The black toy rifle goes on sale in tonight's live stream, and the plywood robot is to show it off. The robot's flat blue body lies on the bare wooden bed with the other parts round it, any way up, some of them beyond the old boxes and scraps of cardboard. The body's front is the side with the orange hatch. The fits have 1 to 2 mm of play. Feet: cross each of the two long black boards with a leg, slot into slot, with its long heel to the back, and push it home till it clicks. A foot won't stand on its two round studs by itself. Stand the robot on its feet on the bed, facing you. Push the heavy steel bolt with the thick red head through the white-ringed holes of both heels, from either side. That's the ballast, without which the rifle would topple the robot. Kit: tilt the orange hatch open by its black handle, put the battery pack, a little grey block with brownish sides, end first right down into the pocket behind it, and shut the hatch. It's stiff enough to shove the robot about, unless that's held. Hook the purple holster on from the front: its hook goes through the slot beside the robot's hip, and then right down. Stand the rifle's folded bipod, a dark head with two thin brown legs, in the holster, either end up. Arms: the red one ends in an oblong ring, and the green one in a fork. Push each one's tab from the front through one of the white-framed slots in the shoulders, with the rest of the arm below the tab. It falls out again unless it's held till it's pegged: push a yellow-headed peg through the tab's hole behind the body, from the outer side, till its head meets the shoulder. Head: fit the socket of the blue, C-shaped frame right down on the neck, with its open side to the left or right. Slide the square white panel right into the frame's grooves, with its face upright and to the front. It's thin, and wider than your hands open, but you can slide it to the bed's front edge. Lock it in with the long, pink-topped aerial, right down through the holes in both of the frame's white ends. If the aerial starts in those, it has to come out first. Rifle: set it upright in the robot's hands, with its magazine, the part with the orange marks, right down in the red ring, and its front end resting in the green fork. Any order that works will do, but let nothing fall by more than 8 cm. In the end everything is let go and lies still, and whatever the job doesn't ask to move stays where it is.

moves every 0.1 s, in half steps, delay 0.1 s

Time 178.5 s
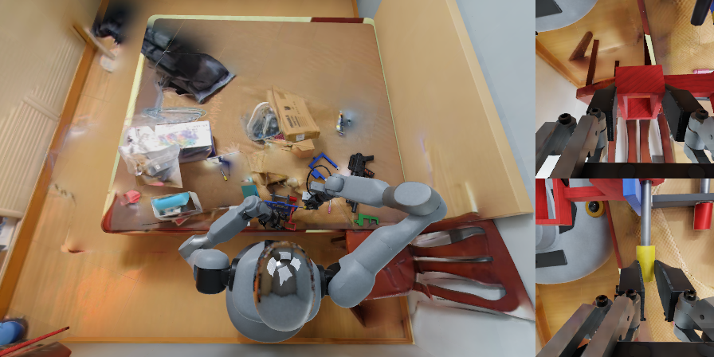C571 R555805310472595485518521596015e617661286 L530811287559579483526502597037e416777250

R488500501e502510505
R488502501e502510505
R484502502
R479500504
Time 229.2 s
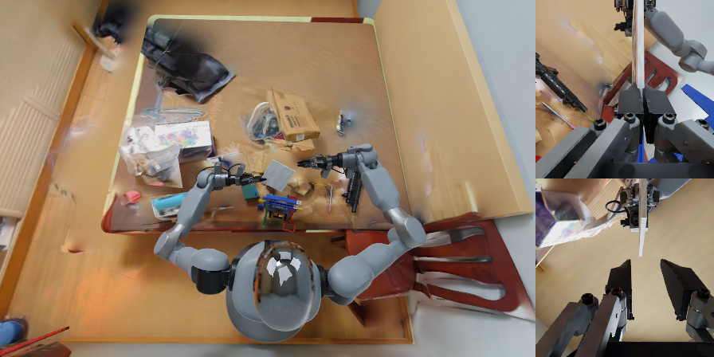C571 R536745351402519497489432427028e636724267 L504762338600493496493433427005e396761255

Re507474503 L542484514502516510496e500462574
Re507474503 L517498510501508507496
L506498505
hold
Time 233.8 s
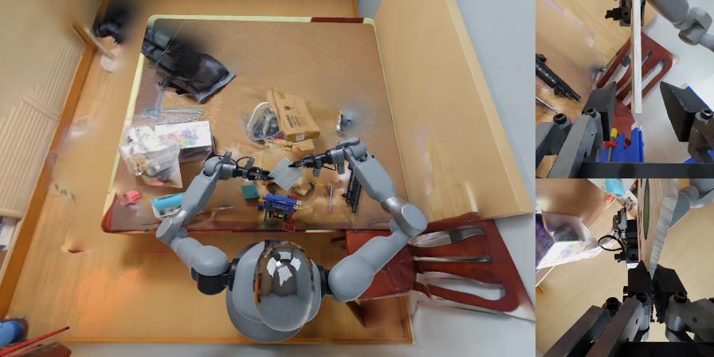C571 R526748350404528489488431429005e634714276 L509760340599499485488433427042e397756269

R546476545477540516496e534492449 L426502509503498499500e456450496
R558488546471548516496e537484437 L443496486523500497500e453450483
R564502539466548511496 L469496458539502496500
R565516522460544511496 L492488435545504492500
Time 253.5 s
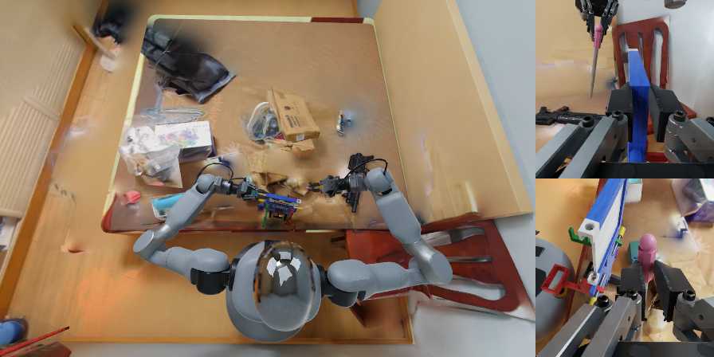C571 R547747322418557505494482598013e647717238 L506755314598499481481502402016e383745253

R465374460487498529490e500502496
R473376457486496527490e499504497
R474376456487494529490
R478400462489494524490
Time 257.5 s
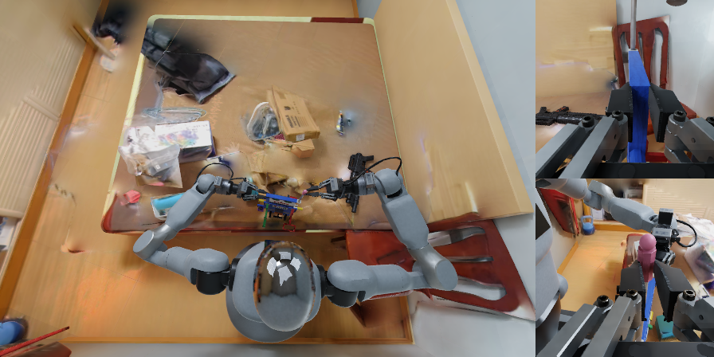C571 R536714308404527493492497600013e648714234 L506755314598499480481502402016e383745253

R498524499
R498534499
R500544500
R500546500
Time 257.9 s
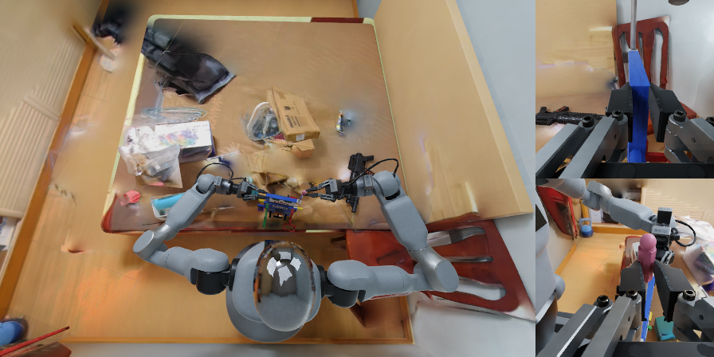C571 R536718308403525494493497600014e648714233 L506755314598499481481502402016e383745253

R500548500
R500546500
R500546500
R500546500
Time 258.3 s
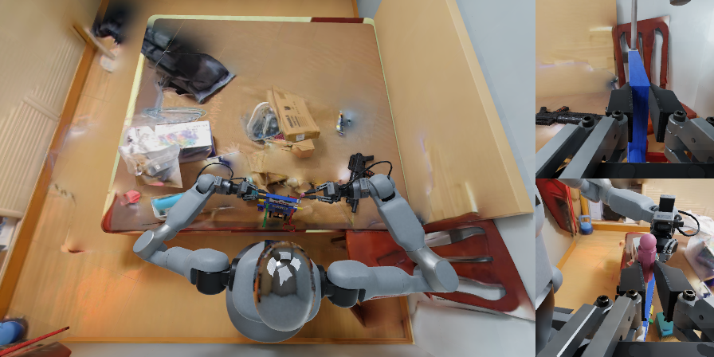C571 R536727308404526494493497600013e648714232 L506755314598499481481502402016e383745253

R500546500
R500546500
R502546501
R502546501
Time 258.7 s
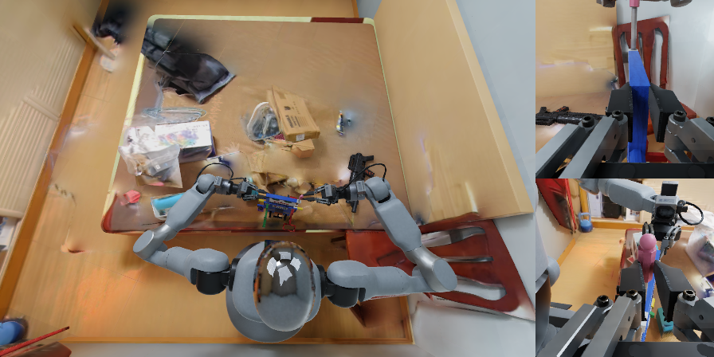C571 R536735308404526494493497600013e648716231 L506755314598499480480502402016e383745253

R500542500
R500538500
R500522500
R500508500
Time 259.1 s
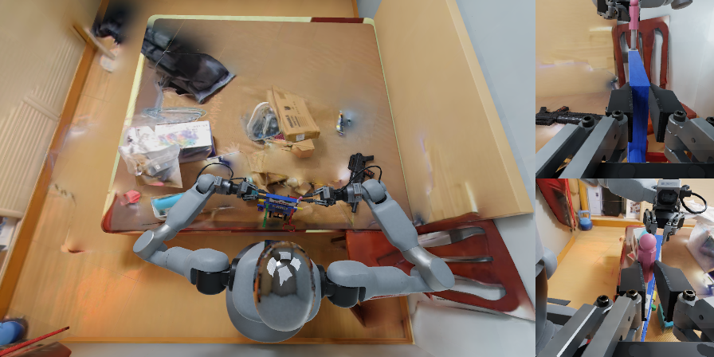C571 R536742308404526494493497600013e648718231 L506755314598499480480502402016e383745253

hold
hold
R500492500
R503482499
R503484499
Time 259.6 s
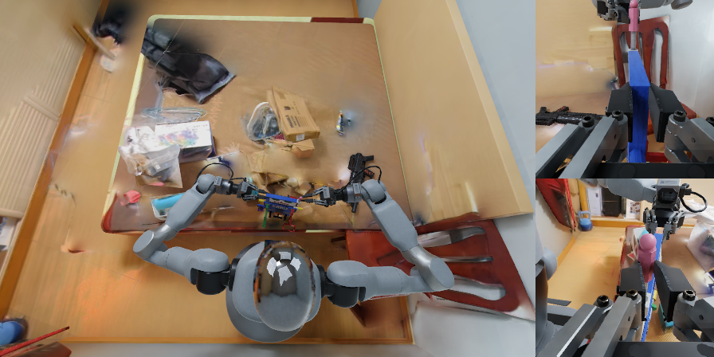C571 R536742308403525494493498600013e648718231 L506755314598499480480502402016e383745253

R501494498
hold
hold
R500502500502498501490
R503506499
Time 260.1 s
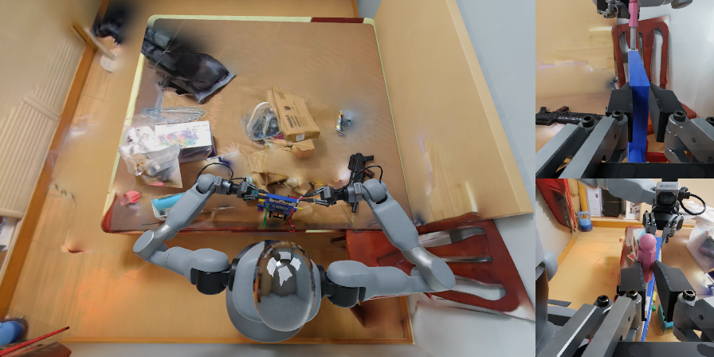C571 R536741308403525494493497600013e648717231 L506755314598499480480502402016e383745253

R502508501
R502512501
R502514501
R502514501
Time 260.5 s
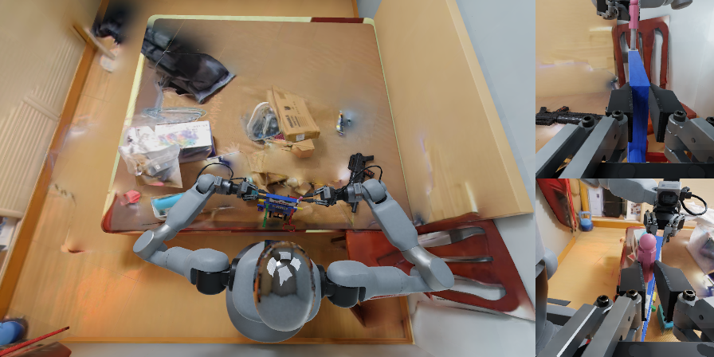C571 R537742308403525493492496600013e648718231 L506755314598499480480502402016e383745253

R502516501
R502516501
R502516501
R502516501
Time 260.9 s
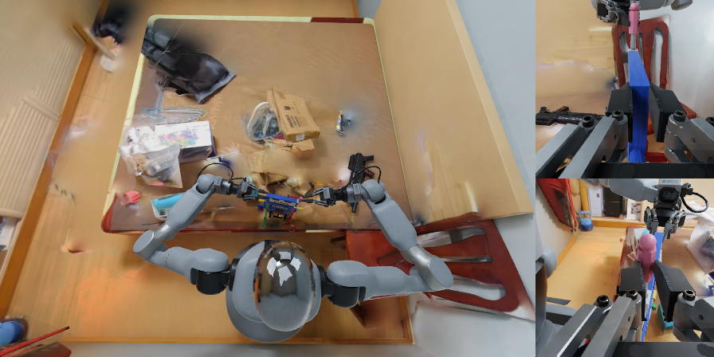C571 R537744308403525493492496600013e647718232 L506755314598499480480502402016e383745253

R502516501
R502516501
R502516501
R502516501
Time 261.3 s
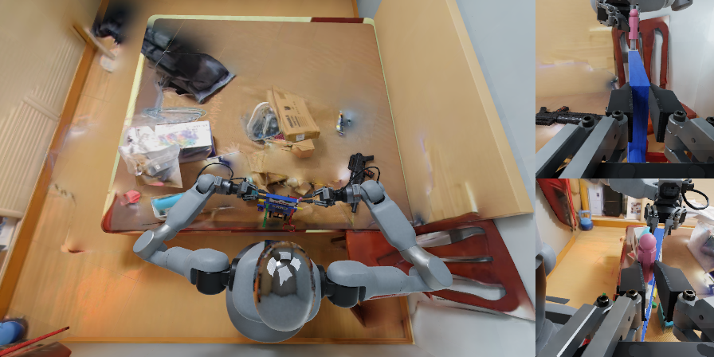C571 R537746308403525493492496600013e647719232 L506755314598499480480502402016e383745253

R502516501
R502516501
R502518501
R502516501
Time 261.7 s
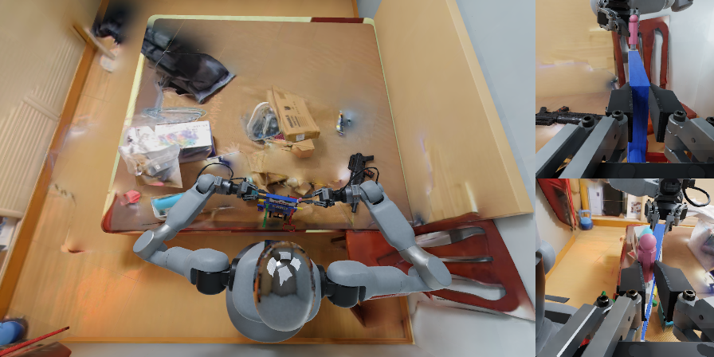C571 R537748308403525493492496600013e647720232 L506755314598499480480502402016e383745253

R502516501
R502512501
R502508501
R502504501
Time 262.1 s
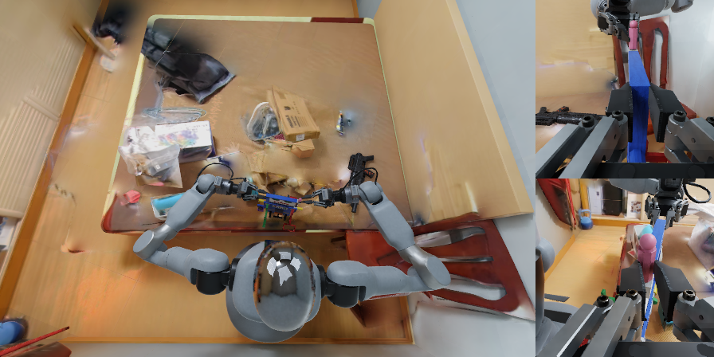C571 R537749308403525493492496600013e647720232 L506755314598499480480502402016e383745253

R502504501
R502504501
R500504500
hold
Re502490501
Re502490501
hold
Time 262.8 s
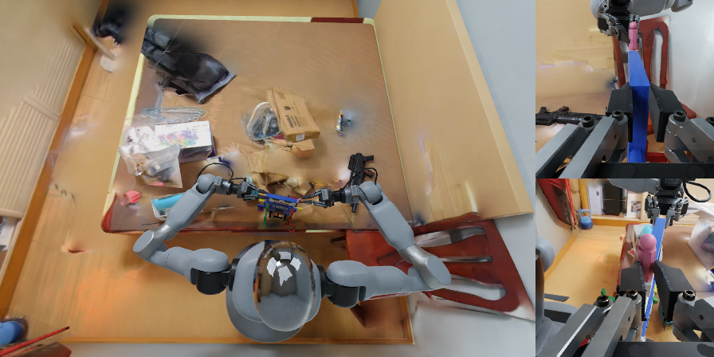C571 R537750308403525493492496600013e647720232 L506755314598499480480502402016e383745253

hold
hold
R500498500502500501540 L500500500500500500540
R500496500503498499540 L500500500500500500540
R500494500501498498540 L500500500500500500535
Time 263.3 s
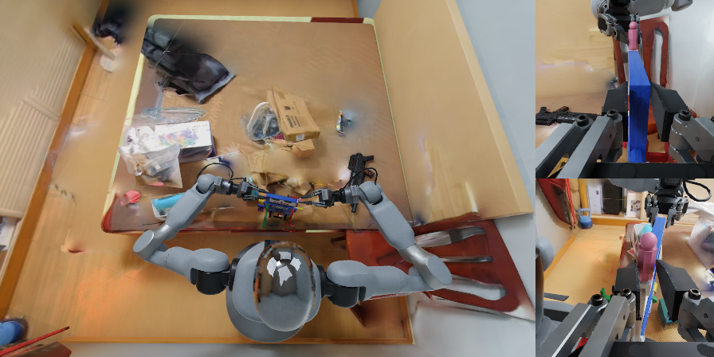C571 R537750308404525493492496600029e647719232 L506755314598499481481502402031e383745253

R497494501500500500540 L500498500500500500516
R514490502501500503540 L481498503
R530486502501500503534 L463500505
R558498513498506499519 L447490511494498499500
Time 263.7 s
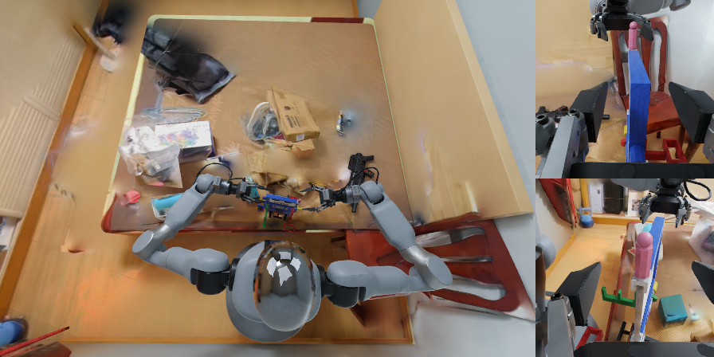C571 R539750308404526493492496600085e648718231 L503755314598500480480502402057e382744252

R575508518496514498507 L441480509488498497500
R586544534491530496500 L479452493476498494500
R586574543487542494500 L520430476464498493500
R587590541484544493500 L547420464461498494500
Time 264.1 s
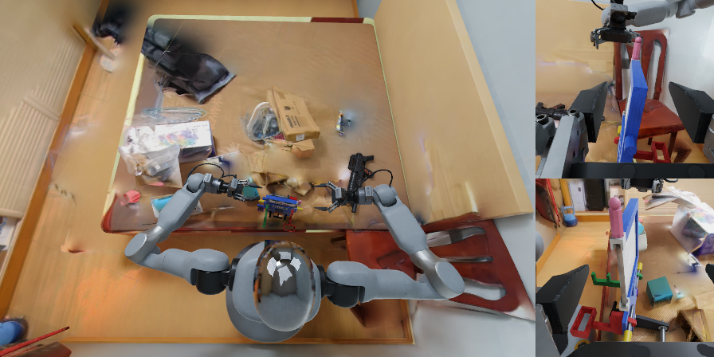C571 R554755314404527507508499600098e649708226 L496748315598494483482488402057e378738249

R585588540484544493500 L552422466461496498500
R586586543485546495500 L561428470463492503500
R586588538485546495500 L568434475465488509500e490482487
R586590538485546493500 L575444479467486514500e498494495
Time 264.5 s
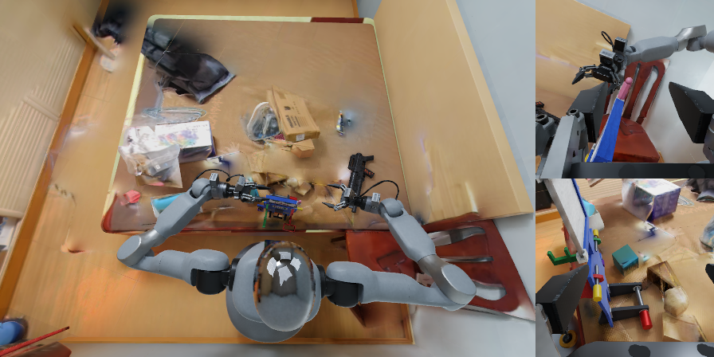C571 R573773324413534535540509591098e650699222 L507733311599491492489460409057e376733247

R585588540485544493500 L578448482470484517500
R583586539485544495500 L583454491478484521500
R584586542485546495500 L587458497482486520500
R582588541485546495500 L588470509491490520500
